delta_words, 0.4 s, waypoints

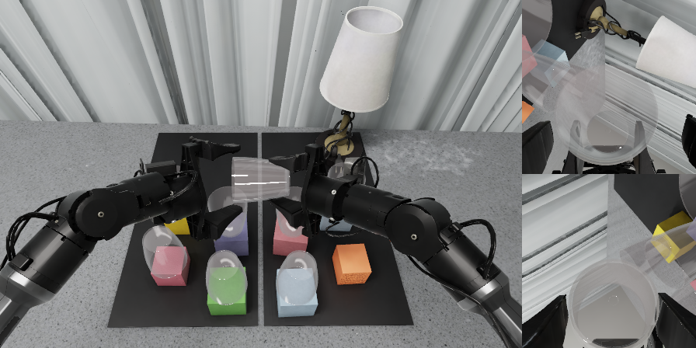R 29 436 342, -71 37 60, 1 85 -52, 64. L -46 420 331, 70 37 61, -2 -85 53, 99. Camera 699, 0 77 63, 100 0 0

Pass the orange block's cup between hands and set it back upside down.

R right 46 up 9 near 6 tipaway 13 ccw 6 tipright 17 close 4 L left 94 down 7 near 39 tipaway 3 ccw 10 tipleft 5 open 1
